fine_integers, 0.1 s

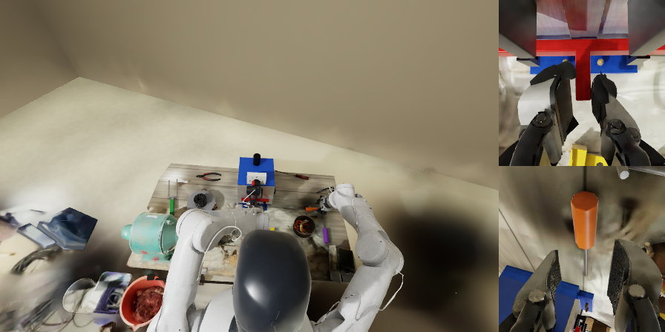R 589 -305 63, 28 25 -93, -96 -3 -29, 39. L 552 30 99, 73 4 -68, 6 -100 0, 12. Camera -42 31 1106, 65 4 -76, 9 -100 2
58930,-30544,6306,-20153,18857,-433,3948,55187,2977,9900,-28596,-802,-12466,1194

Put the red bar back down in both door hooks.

58932,-30550,6308,-20158,18846,-434,4000,55162,2995,9258,-28581,-857,-12482,0
